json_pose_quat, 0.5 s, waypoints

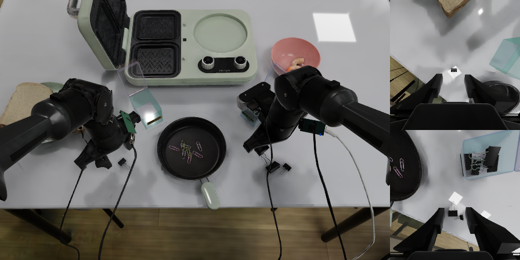R 314 -161 60, 1 0 -100, 53 -85 0, 41. L 290 184 56, -1 1 -100, 75 -66 -1, 44. Camera 17 10 680, 47 0 -88, -1 -100 0
{"right": {"position": [0.314, -0.161, 0.060], "rotation": [0.001, 0.961, 0.277, 0.005], "gripper": 0.041}, "left": {"position": [0.290, 0.184, 0.056], "rotation": [0.005, -0.912, -0.409, 0.003], "gripper": 0.044}}

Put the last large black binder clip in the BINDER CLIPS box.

{"right": {"position": [0.307, -0.160, 0.057], "rotation": [0.000, 0.960, 0.279, -0.012]}, "left": {"gripper": 0.045}}
